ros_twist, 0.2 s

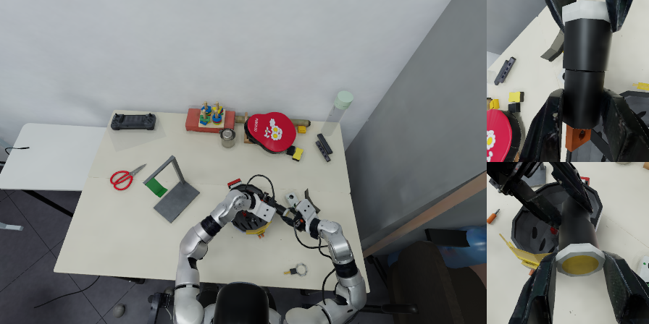R 343 -129 193, 46 72 -52, 80 -59 -12, 36. L 375 -80 181, 17 -75 -64, -75 32 -57, 28. Camera 46 19 1061, 49 2 -87, 7 -100 2

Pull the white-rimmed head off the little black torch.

right_twist: {linear: {x: -0.030, y: -0.041, z: 0.011}, angular: {x: 0.00, y: 0.00, z: 0.00}}
right_gripper: {position: 0.024}
left_twist: {linear: {x: -0.003, y: -0.001, z: 0.001}, angular: {x: 0.00, y: 0.00, z: -0.02}}
left_gripper: {position: 0.014}
